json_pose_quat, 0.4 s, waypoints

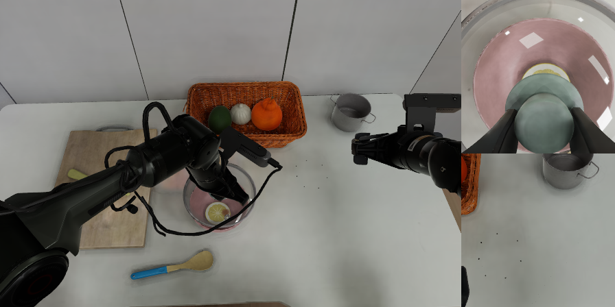R 357 -321 233, 66 -4 -75, -6 -100 -1, 99. L 332 -2 136, 15 -14 -98, -67 -74 0, 31. Camera 11 -11 750, 55 -3 -84, -5 -100 0
{"right": {"position": [0.357, -0.321, 0.233], "rotation": [0.008, 0.934, -0.030, 0.355], "gripper": 0.099}, "left": {"position": [0.332, -0.002, 0.136], "rotation": [0.036, 0.928, -0.357, 0.097], "gripper": 0.031}}

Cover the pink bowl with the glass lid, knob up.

{"right": {"gripper": 0.100}, "left": {"position": [0.335, -0.004, 0.120], "rotation": [0.035, 0.928, -0.357, 0.099], "gripper": 0.000}}
